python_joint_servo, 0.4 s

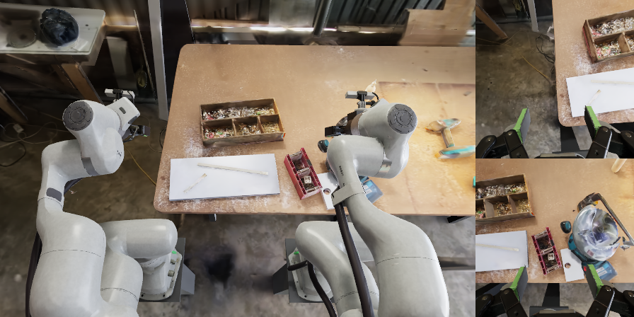R joints -3 -62 -8 -160 -3 125 -7, 348 -355 396, 46 2 -89, 2 -100 -2, 88. L joints 4 -61 6 -162 1 127 11, 350 355 383, 45 -1 -89, -4 -100 -1, 82. Camera -186 10 1229, 46 -1 -89, 1 -100 2
right.servo_j([-0.045, -1.080, -0.131, -2.797, -0.044, 2.180, -0.121])
right.gripper.move(0.088)
left.servo_j([0.071, -1.068, 0.103, -2.824, 0.016, 2.212, 0.193])
left.gripper.move(0.082)

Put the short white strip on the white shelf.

left.servo_j([-0.059, -0.785, 0.034, -2.859, 0.038, 2.353, 0.291])
left.gripper.move(0.066)
